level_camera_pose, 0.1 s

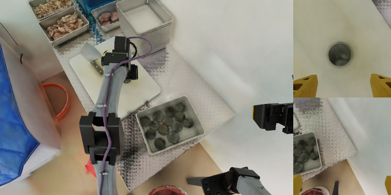R 336 392 163, -1 76 65, 100 -5 7, 93. L -95 644 433, -1 91 42, 100 0 3, 57. Camera 750, 0 90 44, 100 0 0
R584598291499576565600495507093 L476661358499591542600500503057

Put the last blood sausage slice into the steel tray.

R584598291500576565600495507093 L474665364500589546600501497058
